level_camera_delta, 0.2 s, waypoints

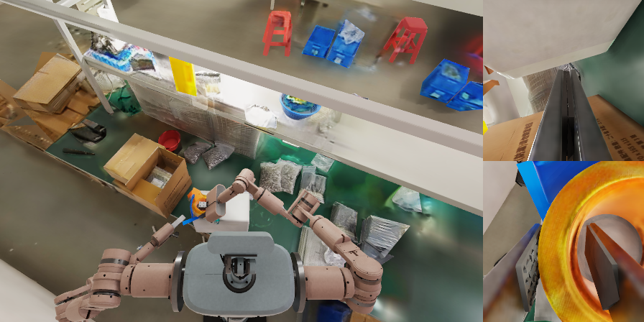R -162 1218 487, -55 83 -2, -3 0 100, 30. L -278 1338 505, 61 18 77, -30 95 1, 0. Camera 1442, 2 84 55, 100 -3 0

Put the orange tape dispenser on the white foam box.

R501502500500500499470 L500500500500500500500
